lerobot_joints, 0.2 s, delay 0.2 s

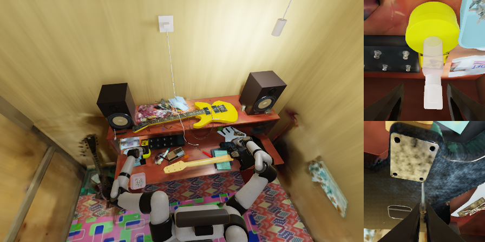R joints 49 151 38 -84 23 -15 -48, 517 -439 146, 13 -22 -97, 92 38 4, 7. L joints -29 54 -26 -88 -104 -44 -17, 562 355 133, 58 2 -81, -8 100 -3, 51. Camera -57 76 1228, 64 -4 -77, -6 -100 0
{"right_j1.pos": 49.2, "right_j2.pos": 151.2, "right_j3.pos": 37.7, "right_j4.pos": -84.2, "right_j5.pos": 23.0, "right_j6.pos": -14.5, "right_j7.pos": -47.5, "right_grip.pos": 7, "left_j1.pos": -28.9, "left_j2.pos": 53.7, "left_j3.pos": -25.7, "left_j4.pos": -87.9, "left_j5.pos": -104.4, "left_j6.pos": -43.8, "left_j7.pos": -17.4, "left_grip.pos": 56}

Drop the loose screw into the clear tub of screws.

{"right_j1.pos": 43.9, "right_j2.pos": 147.6, "right_j3.pos": 38.6, "right_j4.pos": -91.0, "right_j5.pos": 30.3, "right_j6.pos": -15.2, "right_j7.pos": -52.7, "right_grip.pos": 0, "left_j1.pos": -29.4, "left_j2.pos": 59.9, "left_j3.pos": -24.8, "left_j4.pos": -95.5, "left_j5.pos": -73.5, "left_j6.pos": -47.0, "left_j7.pos": -38.0, "left_grip.pos": 57}
